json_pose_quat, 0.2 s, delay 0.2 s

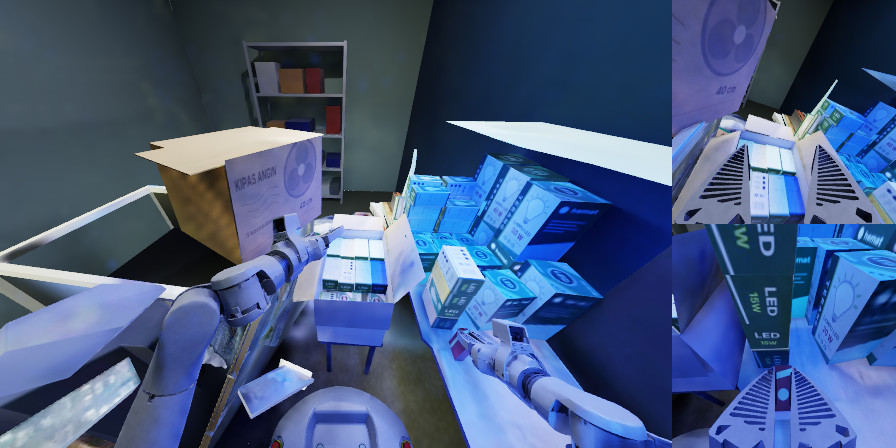R 339 -375 93, 72 -9 -69, -13 -99 0, 20. L 535 53 335, 87 -38 -32, -23 -88 42, 95. Base. Camera 51 25 716, 81 0 -58, 0 -100 0
{"right": {"position": [0.339, -0.375, 0.093], "rotation": [0.025, 0.918, -0.058, 0.391], "gripper": 0.020}, "left": {"position": [0.535, 0.053, 0.335], "rotation": [0.248, 0.811, 0.020, 0.529], "gripper": 0.095}, "base": [0.000, 0.000, 0.000]}

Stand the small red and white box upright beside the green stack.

{"right": {"position": [0.340, -0.377, 0.099], "rotation": [0.027, 0.917, -0.057, 0.393], "gripper": 0.056}, "left": {"rotation": [0.247, 0.811, 0.021, 0.530]}, "base": [0.000, 0.000, -0.001]}
